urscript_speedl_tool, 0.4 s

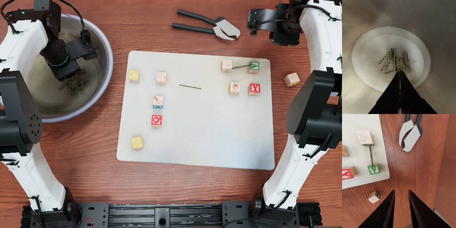R 306 722 475, 4 95 31, 11 -32 94, 26. L -288 786 380, 0 100 2, 53 2 -85, 3. Camera 856, 1 95 31, 100 -1 0

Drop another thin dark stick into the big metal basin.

speedl(in_tool([0.000, 0.000, 0.000, 0.00, 0.00, 0.00]), a=5) # right
rq_move(187) # right
speedl(in_tool([0.127, 0.043, -0.151, 0.03, 0.07, 0.39]), a=5) # left
rq_move(187) # left
